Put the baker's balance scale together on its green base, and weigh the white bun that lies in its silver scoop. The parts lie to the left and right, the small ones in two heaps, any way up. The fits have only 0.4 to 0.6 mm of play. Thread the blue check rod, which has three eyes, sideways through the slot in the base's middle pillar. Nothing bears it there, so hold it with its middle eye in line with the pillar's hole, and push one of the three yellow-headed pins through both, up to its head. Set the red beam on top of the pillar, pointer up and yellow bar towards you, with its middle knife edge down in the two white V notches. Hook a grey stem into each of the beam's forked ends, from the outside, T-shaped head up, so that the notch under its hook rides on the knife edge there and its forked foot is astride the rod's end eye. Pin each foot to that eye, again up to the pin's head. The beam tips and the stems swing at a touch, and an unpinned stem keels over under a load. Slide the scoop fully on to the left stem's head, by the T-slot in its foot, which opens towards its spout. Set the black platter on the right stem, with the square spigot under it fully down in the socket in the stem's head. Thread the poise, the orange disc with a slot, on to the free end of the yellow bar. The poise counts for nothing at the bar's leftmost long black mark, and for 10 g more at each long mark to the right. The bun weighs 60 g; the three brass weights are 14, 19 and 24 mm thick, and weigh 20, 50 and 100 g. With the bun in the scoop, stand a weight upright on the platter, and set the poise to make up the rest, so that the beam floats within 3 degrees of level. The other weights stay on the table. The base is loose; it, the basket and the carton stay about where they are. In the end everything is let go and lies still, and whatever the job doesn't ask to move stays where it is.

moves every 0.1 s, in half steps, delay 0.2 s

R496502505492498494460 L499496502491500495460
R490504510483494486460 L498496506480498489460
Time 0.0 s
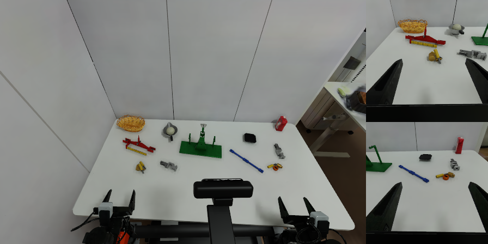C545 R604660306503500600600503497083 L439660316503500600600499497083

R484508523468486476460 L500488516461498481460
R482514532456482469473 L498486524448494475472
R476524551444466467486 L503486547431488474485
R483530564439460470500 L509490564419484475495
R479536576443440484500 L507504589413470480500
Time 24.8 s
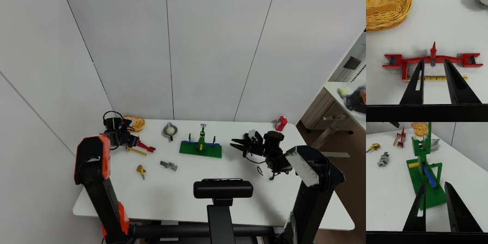C545 R561660373413515546547501588023 L436675392526573563592500461027

L508538512
L505530509
L502516504498498499473
L500508500498498499473
L500502500500500500488
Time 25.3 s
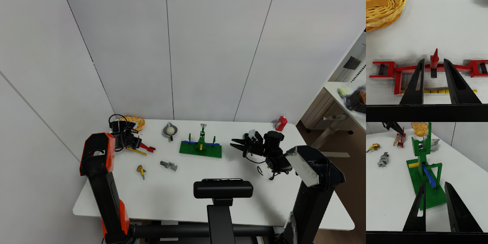C545 R561660373413515546547501588023 L438682394526574562592499462013

L500502500500500500492
L500502500500500500492
L500502500500500500492
hold
hold
hold
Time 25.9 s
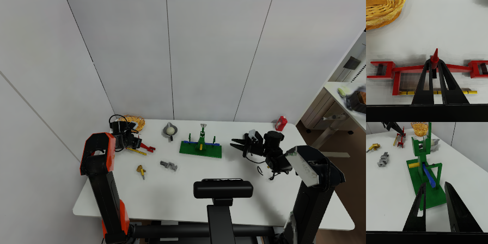C545 R561659373413515546547501588023 L438682394526574562592499462010

hold
L500484500
L500466500
L514444499500500503492
L527422502
L559396504507498504492
L578386502509496505492
L599380499511498506492
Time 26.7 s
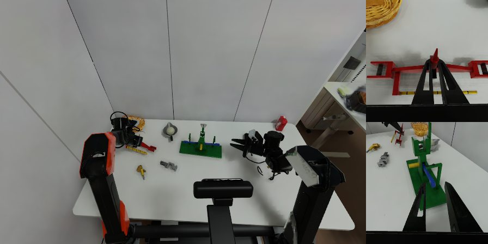C545 R561659373413515546547501588023 L442674392523578558594499465010

L605378496512498505492
L613384495513498503492
L616390495513496503492
L624406491514496501492
L630418490517496498492
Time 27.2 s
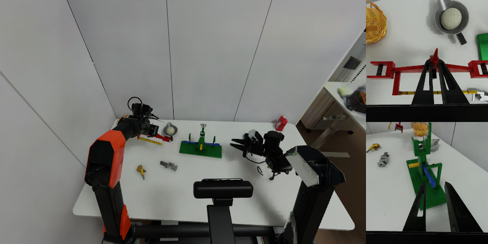C545 R561659373413515546547501588023 L466651390515577562596505471010

L638442487517496496492
L644458486518496494492
L645482485519498492492
L645500485520498491492
L634514486520496488492
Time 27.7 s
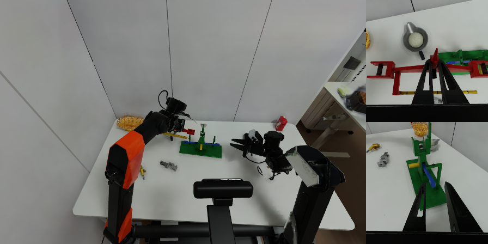C545 R561659373413515546547501588023 L498640387511568572598506480010

L625520487519498487492
L595520488515498489492
L572518492512500489492
L538514495508500491492
L514514499504500495492
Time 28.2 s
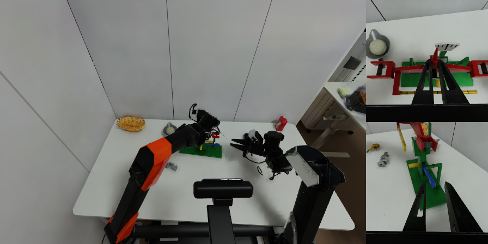C545 R561659373413515546547501588023 L525647384514558580599500483010

L500504500
L499490502
L499484502
L499482502
L499482502
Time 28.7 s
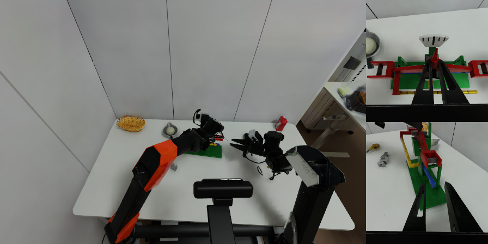C545 R561659373413515546547501588023 L527651384514558581599500483010

L499482502
L499482502
L499484502
L500490500
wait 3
L497506503501498498492
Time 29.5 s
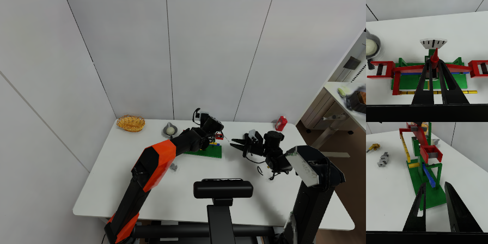C545 R561659373413515546547501588023 L527649384515556581599498483010

L495510506
L492510506
L492512504
L495514503
L496514502
L498514499
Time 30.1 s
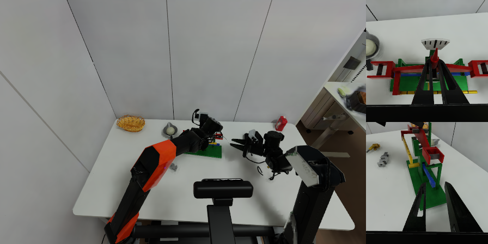C545 R561659373413515546547501588023 L526651385515556582599498484010

L503514497
L501512496
L498508499
L500508500
L500508500
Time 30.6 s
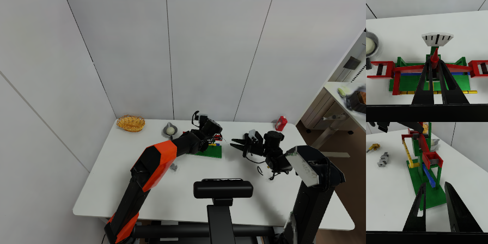C545 R561659373413515546547501588023 L526653385515556582599498484010

L498508499
L499506502
L496506505
L498506506
L501506506
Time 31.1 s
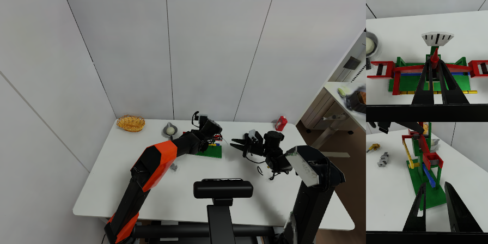C545 R561659373413515546547501588023 L526653385515556582599498484010

L499506507
L498504509
L501504506
L500504503503500500492
L502506501508500499492
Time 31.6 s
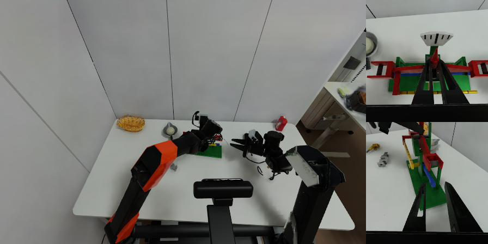C545 R561659373413515546547501588023 L526653385515556581599498483010

L500508500511500499492
L498510496511500499492
L498512496511498499492
L498510496506498499492
L498508499
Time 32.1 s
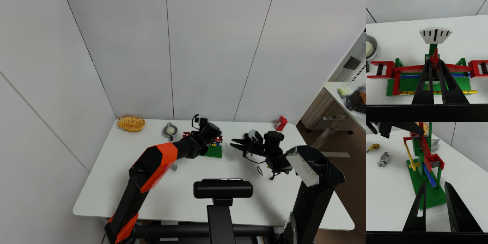C545 R561659373413515546547501588023 L527654385516548586599498484010

L498506499
L498506499
L498506499
L497506500
L500506500
L500504500
L500504500
L500504500
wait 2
L500502500500500500522
L500502500500500500522
L500502500500500500516
hold
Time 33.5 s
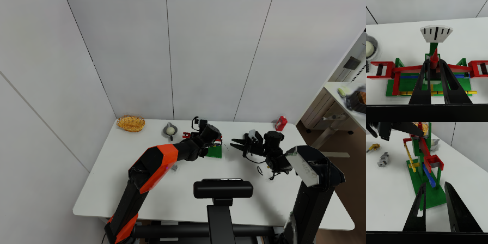C545 R561659373413515546547501588023 L527654385515547587599497484029

hold
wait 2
L497494487
L495488475
L488484464498504506500
L489482457497508513500
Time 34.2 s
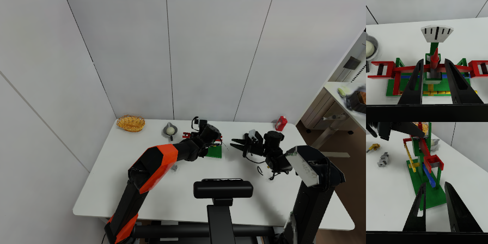C545 R561659373413515546547501588023 L525653382515548587599498484030

L480492465493516528511
L473502473487522538511
L464514475482530550506
L458518476479536557500
L452522473474540559500
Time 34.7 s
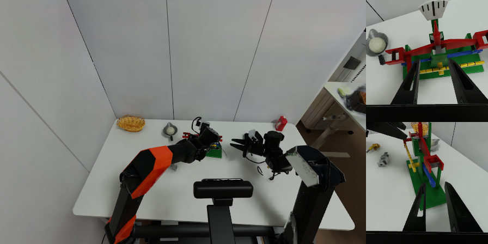C545 R561659373413515546547501588023 L519656374513562578588528463041

L452524473472544560500
L452526471469548557500
L452526471467550553500
L449530471464552550500
L449532471462554546500
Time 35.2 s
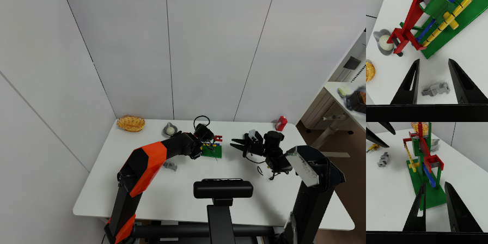C545 R561659373413515546547501588023 L509661366505582557545549425041

L449532468457556540500
L449532468455556536500
L452530471456552528500
L458530473457548521500
L465528479464538515500
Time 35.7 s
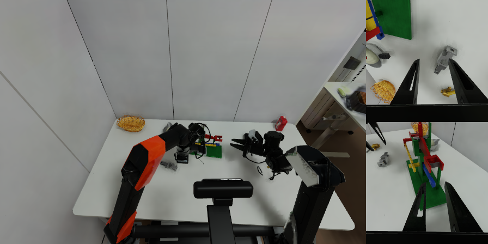C545 R561659373413515546547501588023 L497669357495597523483522404041

L469526485473528511500
L481526492486514504500
L491526498
L496516499
L497504497
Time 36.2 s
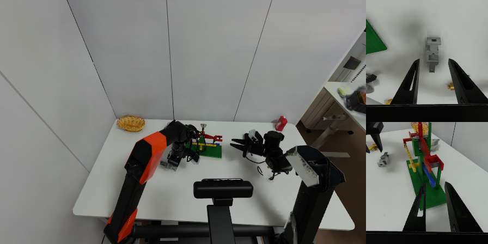C545 R561659373413515546547501588023 L491676354490599506461501408041

hold
hold
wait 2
L497516500497502500500
L497532500
L493552499
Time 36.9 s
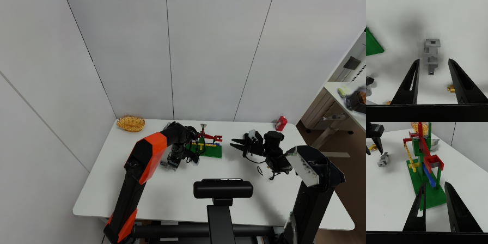C545 R561659373413515546547501588023 L491677354491599506460502408041

L494564498
L493556496
L493546496
L496526499497500500460
L497510497497500500460
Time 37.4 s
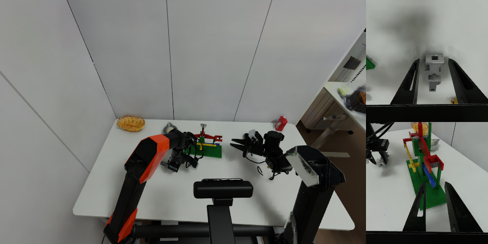C545 R561659373413515546547501588023 L490688354491599505460501408041

L500502500499500502475
L500502500500500500476
L500502500500500500476
L498502499499500502476
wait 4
R507506511501498498500 L502486501502502501490
R511512522501494498500 L503468500
R520524545498488499500 L502456510511492496490
R524536562496484499500 L501448521523482491490
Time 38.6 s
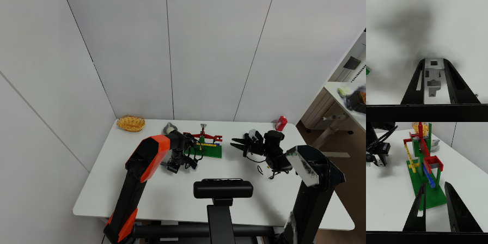C545 R562659375412515545545499589023 L490688354489599502460498408026

R502540582496480499500 L502450533538470482490
R475542591497478500500 L502454541548460477490
R437542588499478502500 L499454546552452468490
R411542582498476499500 L499450548559448460490
R400536568498478499500 L498446550558446455490
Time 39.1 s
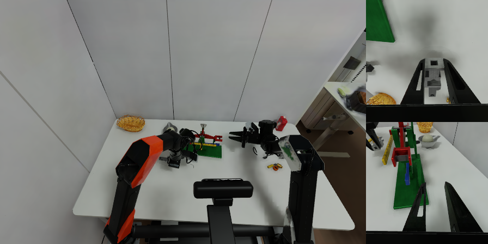C545 R558668395405516527528500596023 L491678364501593537497537407026

R401530561499484502500 L499448546555448449490
R415524546499488502500 L499450546553450445490
R429522535500490500500 L499452546551452441490
R451516522500494500500 L499454546549454437490
R467512514 L499456546545456436490
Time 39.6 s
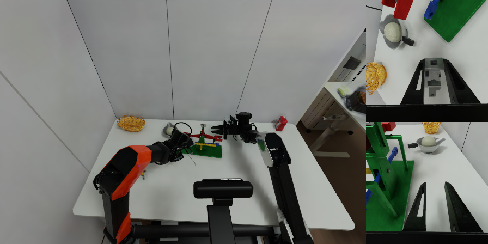C545 R539673407402515516516501599023 L492668376511566574554559440026

R482510506 L497458544543460432490
R490508502 L498458543544464430490
R494508501 L497466539539470437490
R496508499 L499474536534476440490
R496508499 L504480527527484452490
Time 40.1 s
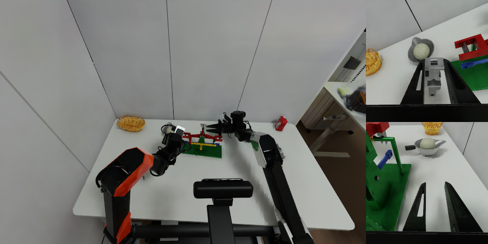C545 R536673409402515515515499599023 L491657387509526596595525485026

R496510499 L510482519519490464490
R498508499 L521488507511494480490
R498504499 L528490497506498492490
L525490495
L513488497
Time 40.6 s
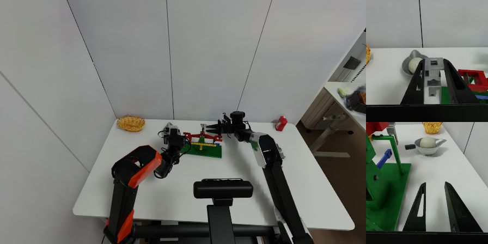C545 R535674409402515515515500599023 L493656391503512599600501497026

L503488500
L503486500
L503490500
L501492498
L501496498
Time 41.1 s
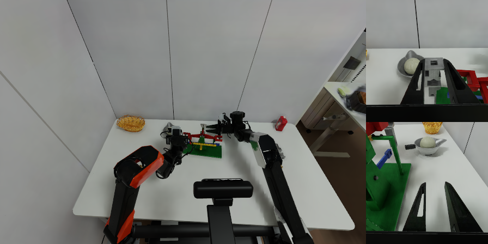C545 R535674409402515515515500599023 L495655391504511599600500496026

hold
hold
hold
L505498497
L511498496
L515496494503500500490
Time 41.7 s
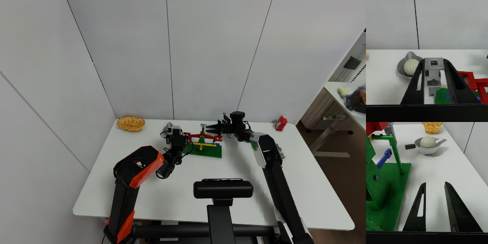C545 R535674409402515515515500599023 L495654391504510599600500496026

L514496496
L515502497
L517504498
L511506496
L506506492
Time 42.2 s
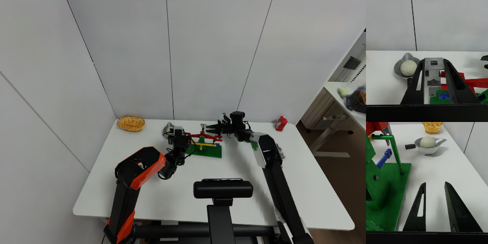C545 R535674409402515515515500599023 L499653390504508600600499496026

L501504496499502502490
L499504502499506502490
L499502502499508502490
L499502502500508500490
L497500503500506500490
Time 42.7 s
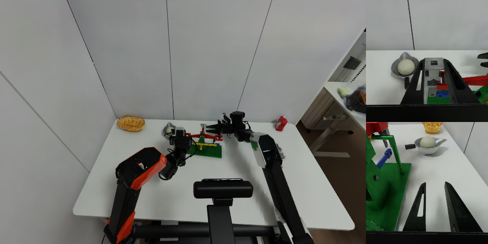C545 R535674409402515515515501599023 L500654389508509599600499492026

L497502503499506502490
L497502503
L496502502
L497502500
L497502500
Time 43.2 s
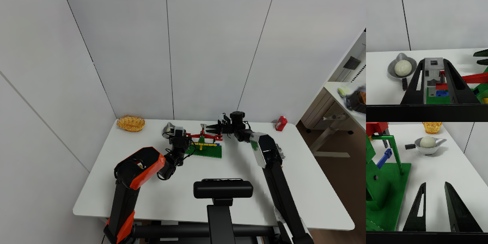C545 R535674409402515515515501599023 L500653389511509599599499489026

L496504502
L497504503
L499502502
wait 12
L498502499
L498506499503502500490
L500506500
L497508500502502501490
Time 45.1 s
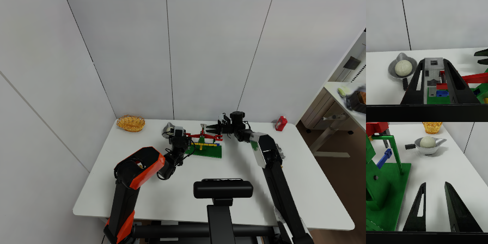C545 R535674409402515515515501599023 L500653389512508599599499488026

L497506500
hold
hold
hold
L499500502
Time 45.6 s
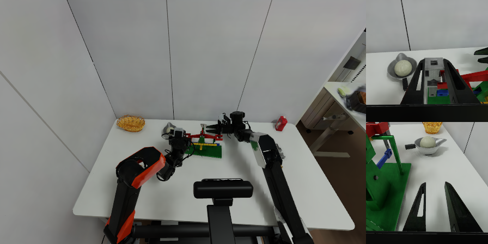C545 R535674409402515515515501599023 L500655389513508599599500487026

L500502500
L500506500
L500506500
hold
hold
hold
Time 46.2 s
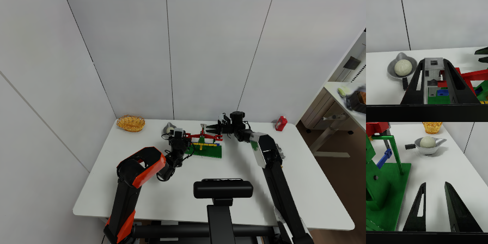C545 R535674409402515515515501599023 L500656389513508599599500487026

hold
hold
L506498499500502500490
L511496496501504498490
L510496498
L510496498
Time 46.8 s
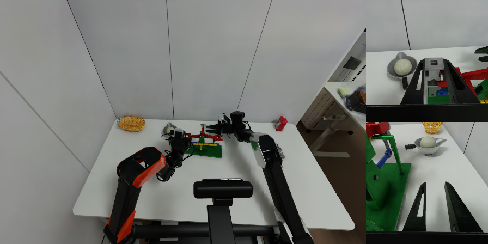C545 R535674409402515515515501599023 L500656389513508599599500487026

L511498499498502499490
L514498499499504502490
L513498497
L513498497
L515498497500504500490
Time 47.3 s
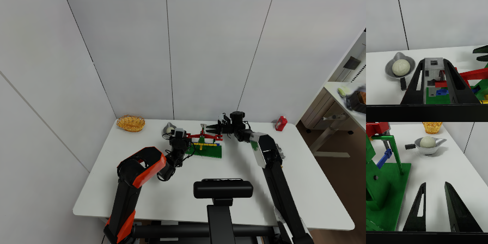C545 R535674409402515515515501599023 L501656389515508599599501485026

L513498497
L507498498
L504498498
L504498498
L504498498
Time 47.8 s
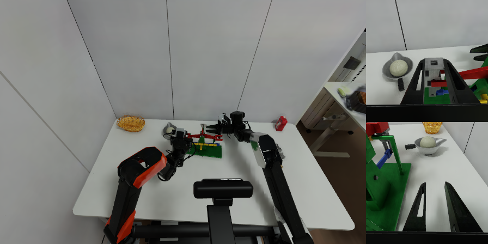C545 R535674409402515515515501599023 L502656389516508598599501484026

L504498498
L504498498
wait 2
L506500499
L511500499501498498490
L510506498
L504514498
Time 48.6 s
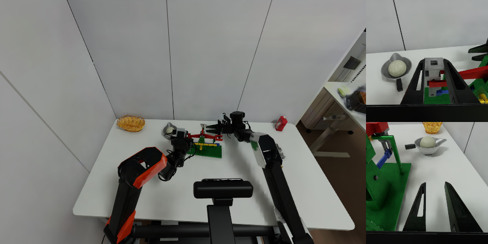C545 R535674409402515515515501599023 L504655389516507598599500484026

L500518500
L500518500
L500514500
L500512500
L498512499
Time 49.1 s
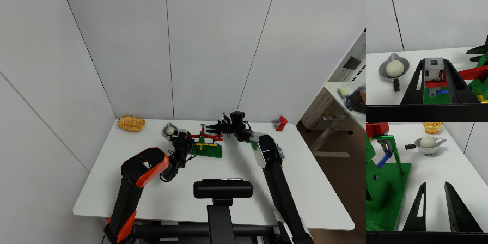C545 R535674409402515515515501599023 L504656389516506599599499484026

L498512499
L500512500
L500512500
L499510502
L500500500500500500490
